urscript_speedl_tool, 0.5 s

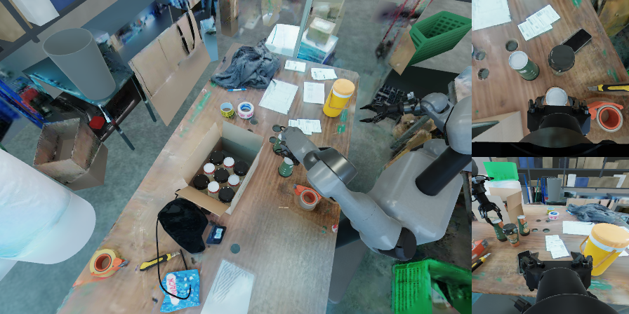R 692 956 836, -79 56 25, 29 -3 96, 89. L 285 1051 594, 17 97 20, 77 -1 -64, 69. Camera 1186, 0 86 51, 100 0 0

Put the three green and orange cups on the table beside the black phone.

speedl(in_tool([0.000, 0.000, 0.000, 0.00, 0.00, 0.00]), a=5) # right
rq_move(0) # right
speedl(in_tool([0.024, 0.000, -0.093, 0.00, 0.00, 0.00]), a=5) # left
rq_move(51) # left
